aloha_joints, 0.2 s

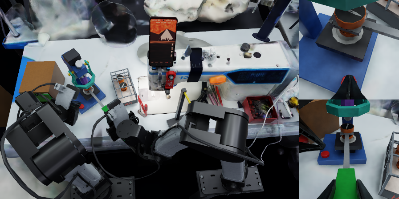R joints 68 110 39 52 31 11, 245 177 94, 77 57 -28, 59 -81 -1, 22. L joints 38 91 39 -15 46 60, 307 301 57, 65 -40 -64, -51 -86 0, 0. Camera -105 65 826, 47 -4 -88, -8 -100 0
[0.670, 1.595, 0.680, -0.262, 0.800, 1.043, 0.00, 1.195, 1.913, 0.672, 0.904, 0.536, 0.184, 0.22]

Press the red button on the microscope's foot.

[0.670, 1.595, 0.680, -0.262, 0.800, 1.043, 0.00, 1.188, 1.931, 0.684, 0.912, 0.532, 0.178, 0.00]
